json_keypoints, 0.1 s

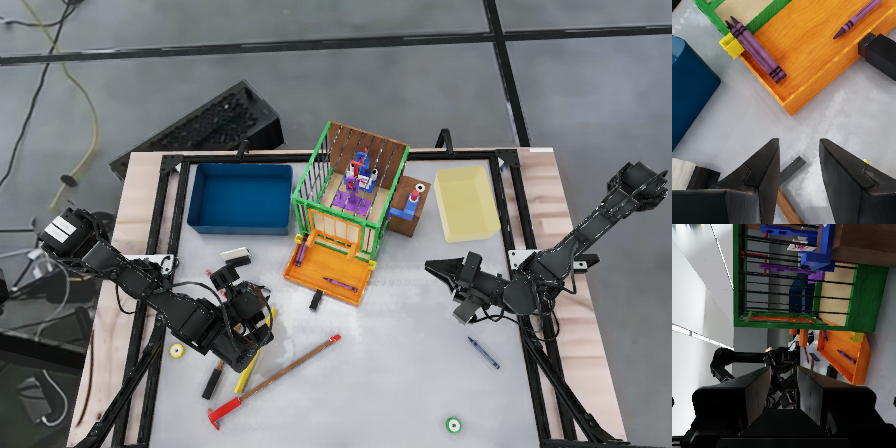R -11 -190 191, 43 89 -15, 1 -17 -98, 26. L -38 176 85, 56 -48 -67, -81 -50 -32, 21. Camera -277 -1 1026, 40 1 -92, -1 -100 -1
{"right": {"points": [-62.6, -297.1, 209.2, -11.6, -186.2, 213.4, -11.1, -194.1, 168.2]}, "left": {"points": [-105.6, 234.1, 165.9, -54.4, 166.1, 78.9, -21.4, 186.4, 92.1]}}

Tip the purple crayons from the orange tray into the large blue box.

{"right": {"points": [-62.6, -297.0, 209.3, -11.5, -186.1, 213.6, -11.0, -194.2, 168.0]}, "left": {"points": [-85.4, 202.3, 144.7, -17.2, 140.4, 65.4, 5.8, 170.2, 71.1]}}
